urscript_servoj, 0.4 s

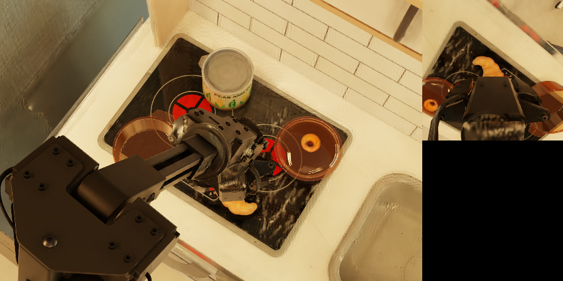R joints -3 21 33 0 33 136, 282 -16 57, 2 0 -100, -64 77 -2, 56. Camera 92 -125 839, 26 19 -95, 59 -81 0
servoj([-0.0535, 0.3580, 0.5800, 0.0020, 0.5751, 2.3778])
rq_move(0)

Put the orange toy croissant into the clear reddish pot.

servoj([-0.0566, 0.4839, 0.5610, 0.0144, 0.4735, 2.3556])
